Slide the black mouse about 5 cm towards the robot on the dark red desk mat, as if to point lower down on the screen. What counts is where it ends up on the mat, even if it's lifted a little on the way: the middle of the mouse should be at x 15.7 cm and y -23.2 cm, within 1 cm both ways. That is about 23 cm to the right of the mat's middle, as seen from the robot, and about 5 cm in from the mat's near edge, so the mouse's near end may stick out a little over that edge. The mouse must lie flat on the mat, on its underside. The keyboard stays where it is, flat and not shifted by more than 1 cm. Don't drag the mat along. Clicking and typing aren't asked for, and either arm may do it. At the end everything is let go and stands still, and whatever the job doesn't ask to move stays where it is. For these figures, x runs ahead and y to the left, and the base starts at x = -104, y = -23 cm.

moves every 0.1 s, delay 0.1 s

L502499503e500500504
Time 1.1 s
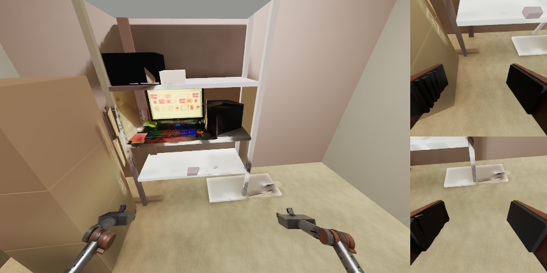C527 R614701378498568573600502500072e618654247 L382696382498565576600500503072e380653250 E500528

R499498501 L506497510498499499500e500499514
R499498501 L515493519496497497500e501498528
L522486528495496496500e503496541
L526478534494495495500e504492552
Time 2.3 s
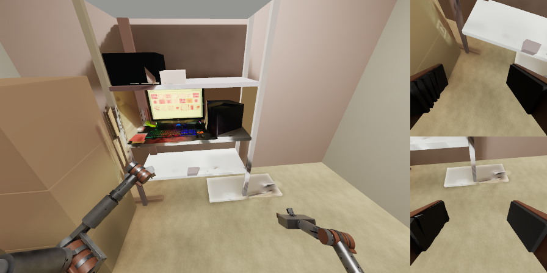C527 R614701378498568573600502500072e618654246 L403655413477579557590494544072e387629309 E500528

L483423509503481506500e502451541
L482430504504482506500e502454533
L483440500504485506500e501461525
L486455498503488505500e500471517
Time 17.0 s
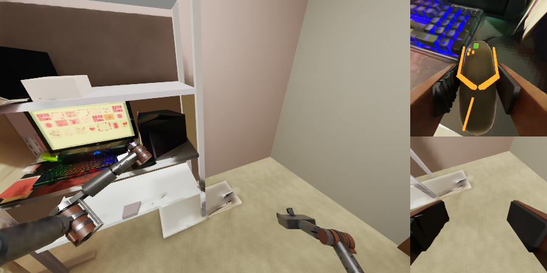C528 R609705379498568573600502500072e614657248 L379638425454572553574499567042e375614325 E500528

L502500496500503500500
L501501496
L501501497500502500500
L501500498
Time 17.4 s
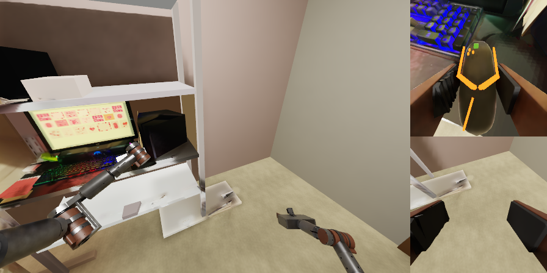C528 R609705379498568573600502500072e614657248 L379638424456572554576499564042e374615324 E500528

L501500498
L501500498500501500500
L501500497
L500501497500502500500
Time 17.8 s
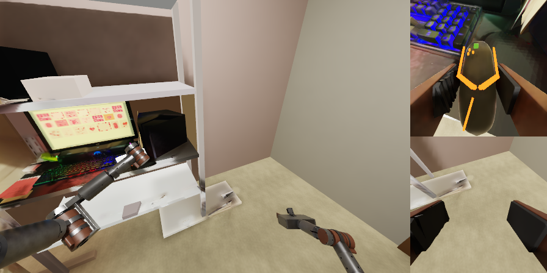C528 R609705379498568573600502500072e614657248 L380638422457572555578498563042e373616323 E500528

L501501498
L500500498
L501500498500501500500
L501501498
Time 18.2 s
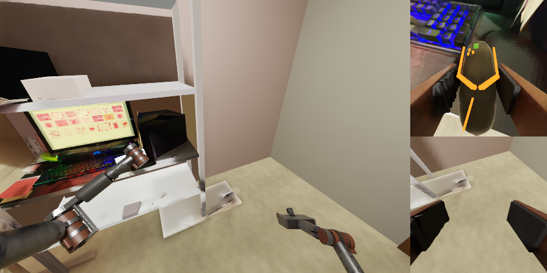C528 R609705379498568573600502500072e614657248 L380638422458572556579498562042e372617322 E500528

L501501498500502500500
L501500498
L500501498
hold
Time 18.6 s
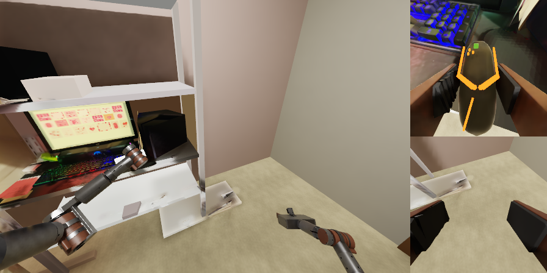C528 R609705379498568573600502500072e614657248 L380638421459572557580498560042e371618322 E500528

hold
hold
hold
L500500499500501500520
L500500499500501500520
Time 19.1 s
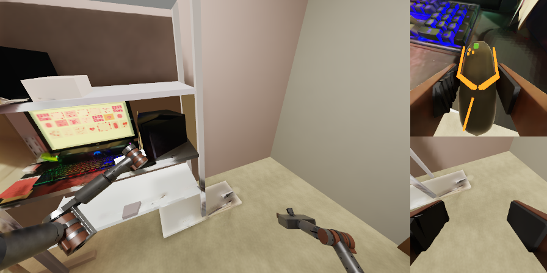C528 R609705379498568573600502500072e614657248 L380639421459572557580498560048e371618322 E500528

L500500500500500500507
hold
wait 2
L502494498
L503489496
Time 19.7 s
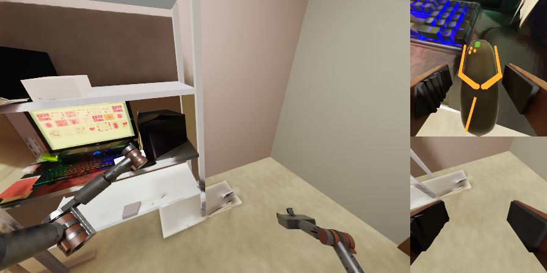C528 R609705379498568573600502500072e614657248 L380638420459572556580499560061e371618322 E500528

L504487496
L504488495
L504488494
L504488494
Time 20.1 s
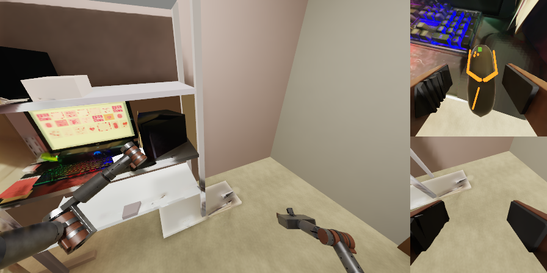C528 R609705379498568573600502500072e614657248 L381633418459572556580499560061e371617322 E500528

L503493497
L503493496500500500508
L504490493500500500508
L505489493
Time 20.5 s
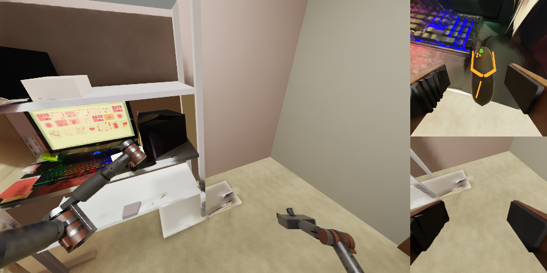C528 R609705379498568573600502500072e614657248 L382630416458572556580499560068e371616323 E500528

L505489493
L505489493
L505489492
L506490491
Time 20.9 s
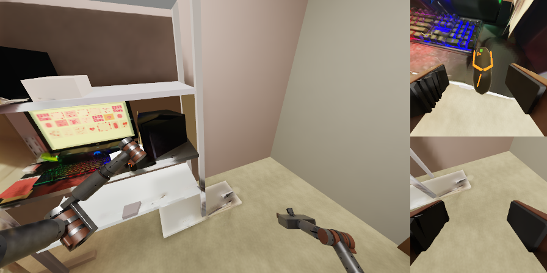C528 R609705379498568573600502500072e614657248 L384625413459572556580499560069e372615324 E500528

L506491492
L505491492
L503494495
L504495495
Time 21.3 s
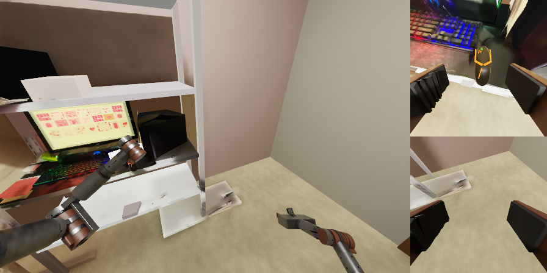C528 R609705379498568573600502500072e614657248 L386621409459572556580499560069e373615324 E500528

L505493492
L505491491
L503495494
L501498499
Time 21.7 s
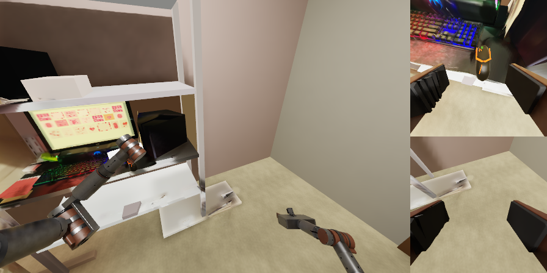C528 R609705379498568573600502500072e614657248 L388619406459572556580499560069e374615324 E500528

hold
hold
hold
hold
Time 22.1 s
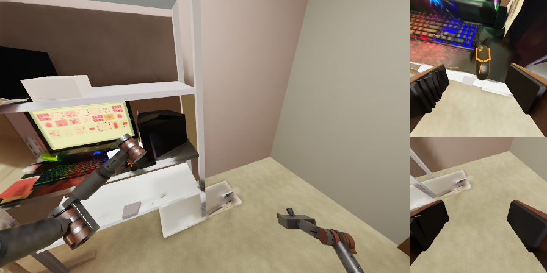C528 R609705379498568573600502500072e614657248 L388618406459571556580499560069e374615325 E500528

hold
hold
hold
hold
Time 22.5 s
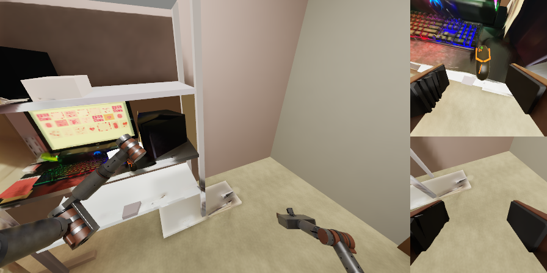C528 R609705379498568573600502500072e614657248 L388618406459571556580499560069e374615325 E500528

hold
hold
hold
hold
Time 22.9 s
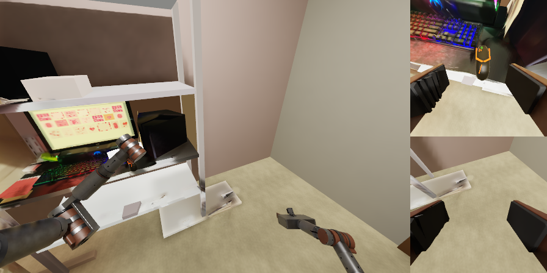C528 R609705379498568573600502500072e614657248 L388618406459571556580499560069e374615325 E500528

done
